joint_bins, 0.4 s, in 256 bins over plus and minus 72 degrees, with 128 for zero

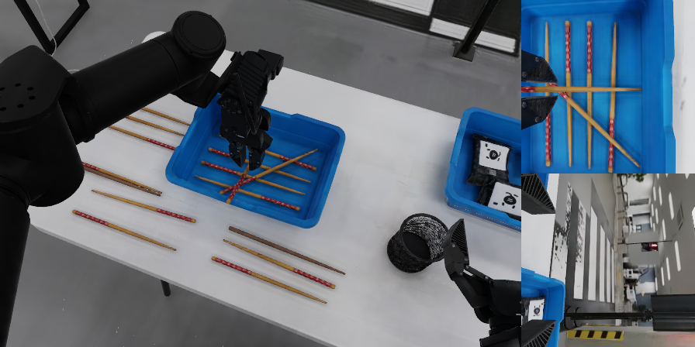R joints 19 -8 -2 -124 -11 14 13, 503 -184 225, 95 30 -5, 30 -95 -5, 107. L joints -76 33 -84 -55 145 63 63, 512 234 84, 1 0 -100, 5 -100 0, 17. Camera 136 43 835, 42 18 -89, 40 -92 0

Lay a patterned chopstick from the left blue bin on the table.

128 128 128 128 128 128 128 255 130 126 128 132 122 128 122 33
